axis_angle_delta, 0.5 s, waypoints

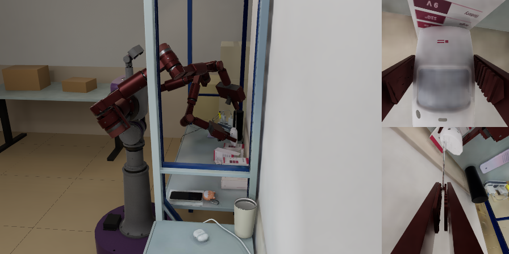R 590 106 295, 35 36 -87, -73 68 -1, 3. L 577 122 97, 87 19 -46, -22 98 -1, 61. Camera 516 -1775 854, -10 93 -34, 99 10 0

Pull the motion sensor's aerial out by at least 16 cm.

right position: 0.0 0.0 3.2; rotation: 0.43 -0.40 -0.81 0.4; gripper: 0.0
left position: 0.0 -0.5 0.4; rotation: -0.49 0.85 0.19 0.9; gripper: 4.9
